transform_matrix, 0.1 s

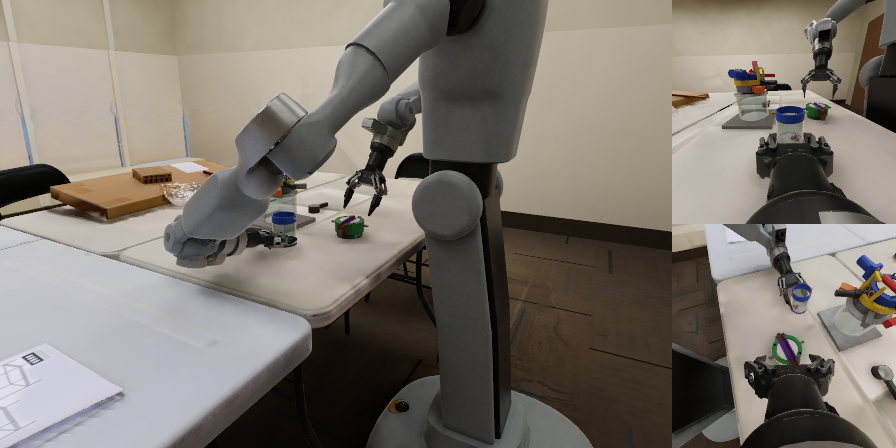R 282 -29 63, 18 47 -86, 93 -36 0, 99. L 401 133 18, -2 -97 -26, -100 3 0, 61. Camera -246 975 371, 49 -82 -29, -86 -51 0
right matrix: 0.312 0.933 0.181 0.282 0.803 -0.361 0.474 -0.029 0.507 -0.003 -0.862 0.063; gripper: 0.099
left matrix: -0.012 -1.000 -0.025 0.401 -0.259 0.027 -0.965 0.133 0.966 -0.005 -0.259 0.018; gripper: 0.061

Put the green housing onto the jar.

right matrix: 0.314 0.932 0.180 0.286 0.805 -0.361 0.471 -0.022 0.504 -0.003 -0.864 0.046; gripper: 0.100
left matrix: -0.012 -1.000 -0.026 0.401 -0.260 0.028 -0.965 0.133 0.965 -0.005 -0.260 0.018; gripper: 0.020
